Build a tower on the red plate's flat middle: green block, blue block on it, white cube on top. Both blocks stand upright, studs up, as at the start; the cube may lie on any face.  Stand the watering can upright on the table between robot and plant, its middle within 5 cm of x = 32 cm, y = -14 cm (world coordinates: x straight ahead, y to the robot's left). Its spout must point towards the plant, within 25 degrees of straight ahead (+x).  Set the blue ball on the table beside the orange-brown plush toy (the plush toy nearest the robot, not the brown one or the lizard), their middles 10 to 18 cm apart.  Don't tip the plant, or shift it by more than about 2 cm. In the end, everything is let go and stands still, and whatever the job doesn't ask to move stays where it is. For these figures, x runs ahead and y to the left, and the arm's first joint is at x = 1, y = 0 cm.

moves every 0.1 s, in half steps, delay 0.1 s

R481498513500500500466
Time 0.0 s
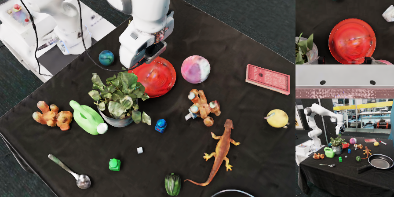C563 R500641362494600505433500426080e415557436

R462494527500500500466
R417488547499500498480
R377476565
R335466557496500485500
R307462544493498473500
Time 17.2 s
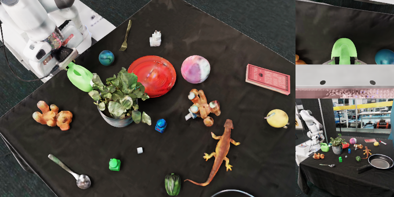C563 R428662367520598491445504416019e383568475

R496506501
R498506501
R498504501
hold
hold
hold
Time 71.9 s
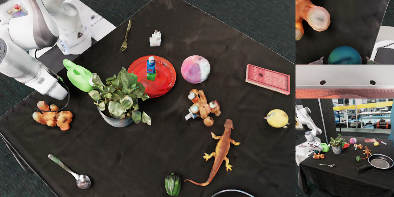C563 R410679354512598517581501441062e385560439

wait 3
R500504500
R500512500
R500510500
R500510500
R500506500501500502519
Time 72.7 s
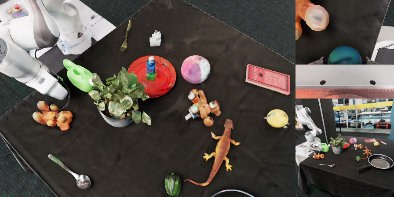C563 R410680354513598517581499441062e385560439

R500504500501500502519
R499504498501500502516
hold
hold
hold
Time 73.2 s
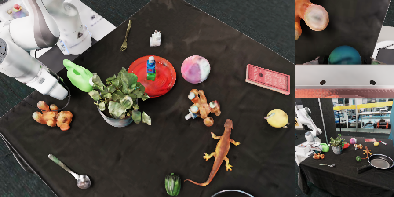C563 R410681354513598517581499441079e385560439

hold
R500478500
R500456500
R499410498
R498370501
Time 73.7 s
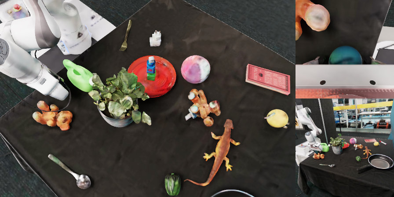C563 R410680354512598517581501442079e385560439

R494348502
R489344505496504499500
R484364511494504500500
R481386513495504504500
R481424513495506505500
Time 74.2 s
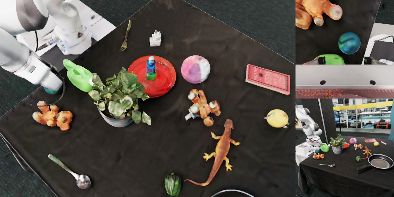C563 R412659352514597519582499443079e379562449

R481452513498506507500
R478472512498506509500
R478480512498504509500
R478480512498504509500
R478480510498504509500
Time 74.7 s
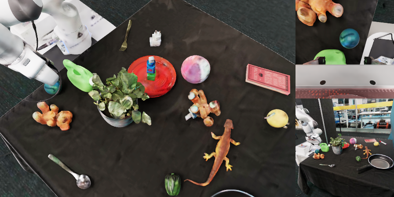C563 R412654353515597518582498443079e377563453

R482480509498504507500
R488484508497504505500
R493490506
R499496502
hold
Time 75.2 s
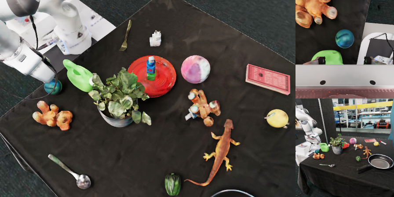C563 R409650354512598517580500441079e375565456

R502506501
R502508501
R502508501
R502506499
R501504498
R501502496
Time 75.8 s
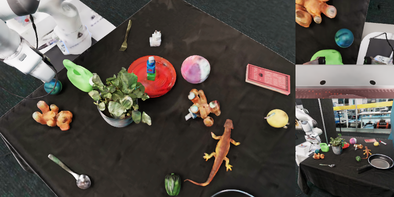C563 R409651355512598517581500441079e375565457

R501502496
R501502496
R501502496
R501502496
R501502496
R501502496
R501502496
R501502496
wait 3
